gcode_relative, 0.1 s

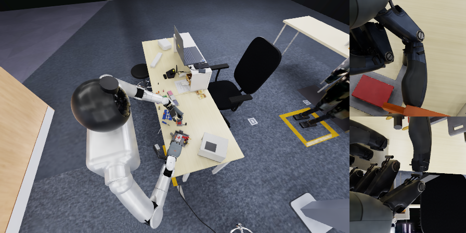R 270 -103 120, 6 44 -90, 58 72 39, 34, tips 22 90 50, 6 150 132, -22 87 78, -43 102 82, -63 120 75. L 400 99 100, -37 -59 -71, -90 43 10, 7, tips 20 -61 65, 13 -122 129, -18 -101 59, -38 -117 63, -56 -130 67. Camera 177 -462 1081, 19 52 -83, 94 -34 0

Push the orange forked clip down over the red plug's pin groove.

T1 G91 G1 X0.0 Y0.0 Z0.0 A0.0 B0.0 C0.0 S41.5
T2 G91 G1 X-3.3 Y-4.9 Z1.8 A-0.9 B0.4 C-0.1 S0.0
